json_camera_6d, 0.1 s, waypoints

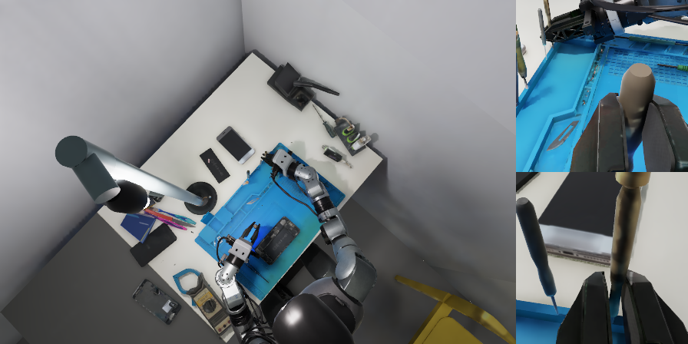R 23 -52 1070, -81 -38 44, 50 -84 20, 6. L -6 163 934, 50 -78 37, 86 50 -11, 10. Camera 1079, 0 -19 -98
{"right": {"position": [0.023, -0.052, 1.070], "rotation": [-0.296, -0.382, -0.875, 0.503, -0.842, 0.197], "gripper": 0.006}, "left": {"position": [-0.006, 0.163, 0.934], "rotation": [0.100, -0.373, -0.923, 0.859, 0.500, -0.109], "gripper": 0.010}}

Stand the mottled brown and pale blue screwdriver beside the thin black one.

{"right": {"position": [0.023, -0.051, 1.071], "rotation": [-0.297, -0.386, -0.874, 0.507, -0.839, 0.198], "gripper": 0.018}, "left": {"position": [-0.007, 0.162, 0.934], "rotation": [0.097, -0.375, -0.922, 0.858, 0.501, -0.114], "gripper": 0.000}}
